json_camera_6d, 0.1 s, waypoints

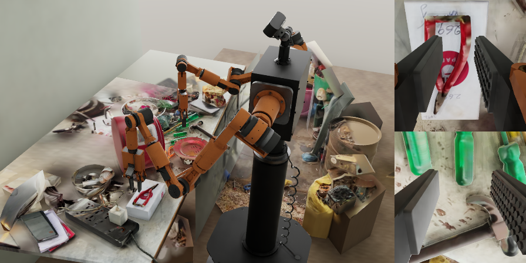R -76 -48 2243, 0 83 56, -27 -54 79, 40. L -254 231 1741, -2 83 56, -95 -20 26, 26. Camera 1313, 0 -83 -56
{"right": {"position": [-0.076, -0.048, 2.243], "rotation": [-0.963, 0.149, -0.224, -0.269, -0.544, 0.795], "gripper": 0.040}, "left": {"position": [-0.254, 0.231, 1.741], "rotation": [-0.322, 0.530, -0.785, -0.947, -0.196, 0.256], "gripper": 0.026}}

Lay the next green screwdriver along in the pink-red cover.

{"right": {"position": [-0.084, -0.036, 2.244], "rotation": [-0.966, 0.142, -0.215, -0.257, -0.548, 0.796], "gripper": 0.039}, "left": {"position": [-0.255, 0.231, 1.741], "rotation": [-0.324, 0.532, -0.782, -0.946, -0.185, 0.266], "gripper": 0.026}}
